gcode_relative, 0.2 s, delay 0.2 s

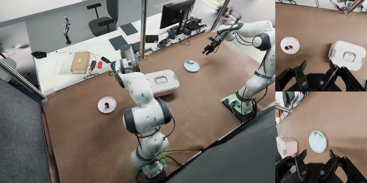R 570 -574 151, 5 55 -83, -7 -83 -55, 84. L 557 348 318, 0 -10 -99, 3 -99 10, 85. Camera -68 648 1243, 45 -25 -86, -49 -87 0

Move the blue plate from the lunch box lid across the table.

T1 G91 G1 X0.0 Y0.0 Z0.0 A0.0 B0.0 C0.0 S85.0
T2 G91 G1 X0.0 Y0.0 Z0.0 A0.0 B0.0 C0.0 S85.0
